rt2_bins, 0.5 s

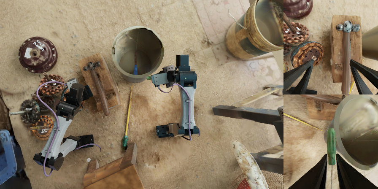R 329 -247 307, 22 52 -83, 94 10 31, 20. L 313 201 226, 46 4 -89, 23 -97 8, 89. Camera 194 -124 1305, 5 -2 -100, -13 -99 1

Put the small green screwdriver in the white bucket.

0 207 164 141 103 90 86 255 128 128 128 128 128 128 0
